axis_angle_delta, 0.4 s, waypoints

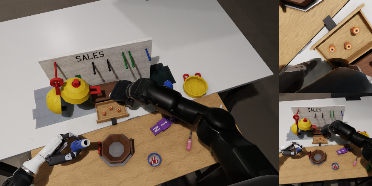R 560 30 56, -11 5 -99, 65 76 -3, 30, tips -31 84 170, -32 136 177, -32 98 117, -52 101 114, -69 103 109. L 418 208 104, -8 -94 -33, 96 -17 24, 26, tips -7 88 173, -7 136 184, 6 98 122, 25 101 123, 44 103 122. Camera 141 72 862, 48 -13 -87, -25 -97 0

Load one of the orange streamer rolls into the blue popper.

right position: -0.1 1.0 -0.9; rotation: 0.15 0.49 -0.86 9.7; gripper: 2.8; thumb: 0.0 0.0 0.0; index: 0.0 0.0 0.0
left position: -0.1 -0.1 -0.1; rotation: -0.55 0.00 -0.83 0.4; gripper: 0.0; thumb: 0.0 -0.1 0.0; index: 0.0 0.0 0.0
